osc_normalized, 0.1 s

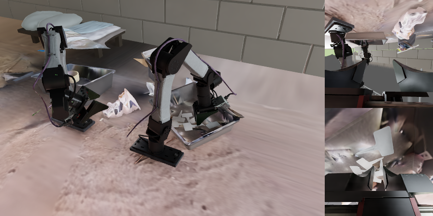R 261 -310 50, 9 -13 -99, -83 -56 0, 28. L 2 35 197, 65 -34 -68, 51 86 6, 87. Camera -699 -635 790, 73 39 -56, 47 -88 -1

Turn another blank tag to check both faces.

[0.000, 0.000, 0.000, 0.002, 0.004, 0.000, 0.32, 0.000, 0.000, 0.000, 0.000, 0.000, 0.000, -1.00]
